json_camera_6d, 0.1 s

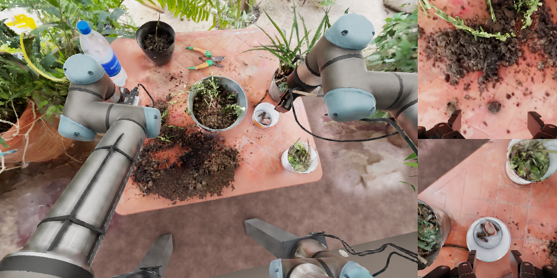R 246 -123 665, -8 26 96, -48 84 -26, 48. L -313 -85 747, -8 25 97, -18 95 -26, 87. Camera 773, 8 -25 -96
{"right": {"position": [0.246, -0.123, 0.665], "rotation": [0.876, 0.480, -0.054, -0.476, 0.839, -0.264], "gripper": 0.048}, "left": {"position": [-0.313, -0.085, 0.747], "rotation": [0.981, 0.193, 0.029, -0.179, 0.949, -0.260], "gripper": 0.087}}

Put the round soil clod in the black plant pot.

{"right": {"position": [0.246, -0.123, 0.665], "rotation": [0.876, 0.479, -0.054, -0.476, 0.839, -0.264], "gripper": 0.048}, "left": {"position": [-0.314, -0.082, 0.756], "rotation": [0.979, 0.200, 0.027, -0.186, 0.947, -0.261], "gripper": 0.048}}
